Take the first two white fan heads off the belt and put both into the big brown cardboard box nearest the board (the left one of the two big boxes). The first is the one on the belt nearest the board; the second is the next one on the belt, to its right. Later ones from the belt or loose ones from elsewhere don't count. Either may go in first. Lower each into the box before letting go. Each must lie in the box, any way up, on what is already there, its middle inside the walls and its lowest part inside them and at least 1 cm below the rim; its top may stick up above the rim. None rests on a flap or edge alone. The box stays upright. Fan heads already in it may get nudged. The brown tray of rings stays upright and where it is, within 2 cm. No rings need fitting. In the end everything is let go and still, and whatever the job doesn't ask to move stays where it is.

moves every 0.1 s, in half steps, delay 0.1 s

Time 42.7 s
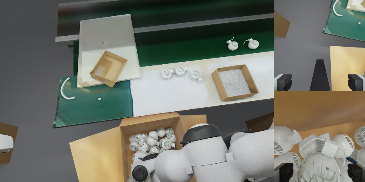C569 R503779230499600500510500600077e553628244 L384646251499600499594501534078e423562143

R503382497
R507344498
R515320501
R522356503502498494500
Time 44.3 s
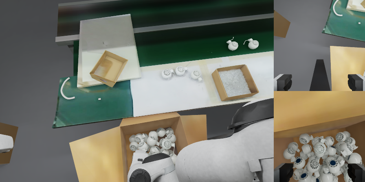C569 R503727230499600500510500599077e570586249 L384646251499600499594501534078e423562143

R510488501
R506488500
R502492501
hold
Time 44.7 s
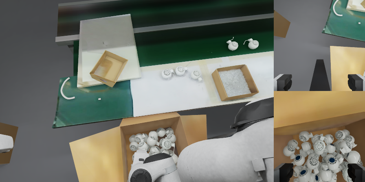C569 R504726230500600500509500600077e570585249 L384646251499600499594501534078e423562143

hold
R498504499
R498504499
R498504499
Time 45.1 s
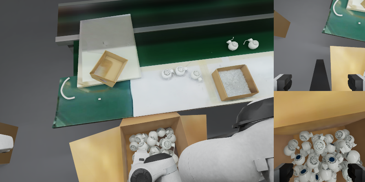C569 R504725230501600500509500600077e571584249 L384646251499600499594501534078e423562143

R498504499
R498504499
R498504499
R498504499
R498504499
R498504499
R498504499
R498504499
R498504499
R498502499
R496502499
R496500499
R496500499
R496500499
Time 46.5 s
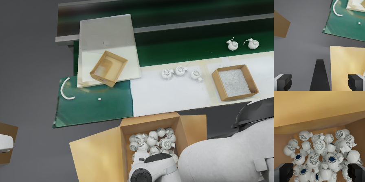C569 R504726230501600500509500600077e571584249 L384646251499600499594501534078e423562143

R496500499
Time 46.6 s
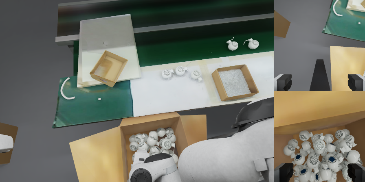C569 R504726230501600500509500600077e571584249 L384646251499600499594501534078e423562143

done
